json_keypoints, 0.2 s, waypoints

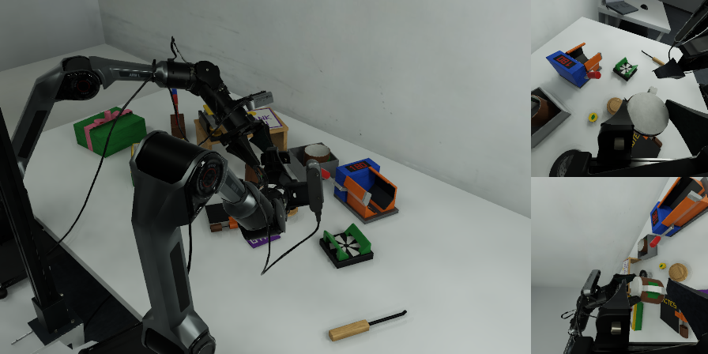R 381 -150 179, 81 55 -18, -5 -24 -97, 66. L 414 -59 159, 5 -77 -63, -96 -20 17, 62. Camera -274 -748 738, 60 59 -54, 70 -71 -1
{"right": {"points": [283.0, -216.0, 200.9, 382.9, -139.2, 220.7, 378.4, -160.4, 137.1]}, "left": {"points": [408.6, 34.2, 234.4, 375.0, -66.9, 165.8, 453.7, -50.5, 151.7]}}

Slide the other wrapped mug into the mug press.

{"right": {"points": [283.2, -201.0, 192.4, 378.1, -119.3, 217.8, 371.1, -131.4, 131.1]}, "left": {"points": [415.9, 54.0, 259.4, 390.2, -53.3, 200.2, 460.0, -42.0, 192.3]}}
